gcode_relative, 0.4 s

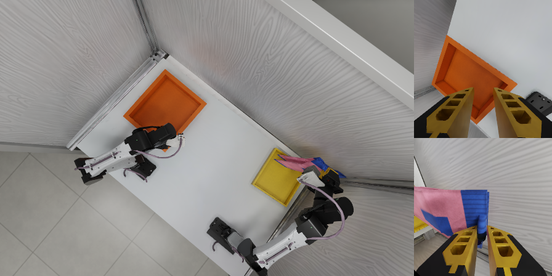R 492 -363 390, 87 16 -46, 48 -12 87, 12. L 218 226 209, 36 -7 -93, -82 -51 -27, 29. Camera 235 24 1254, 8 6 -100, 63 -78 0

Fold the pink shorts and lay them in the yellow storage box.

T1 G91 G1 X-0.1 Y-0.1 Z0.3 A0.0 B0.0 C0.0 S0.0
T2 G91 G1 X0.0 Y0.0 Z0.0 A0.0 B0.0 C0.0 S29.7
